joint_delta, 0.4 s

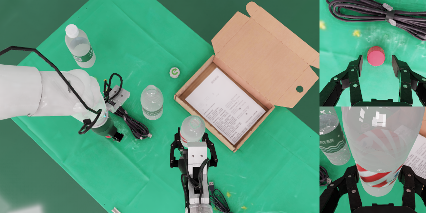R joints 56 -75 -59 58 -111 -3 52, 522 48 97, 64 56 -53, 66 -75 0, 59. L joints -100 66 118 -57 90 49 -139, 374 235 18, 0 0 -100, 16 -99 0, 52. Camera 311 -18 1181, 19 16 -97, 64 -77 0

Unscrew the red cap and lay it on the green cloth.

R513502458487500528529459 L492497502487504504490501
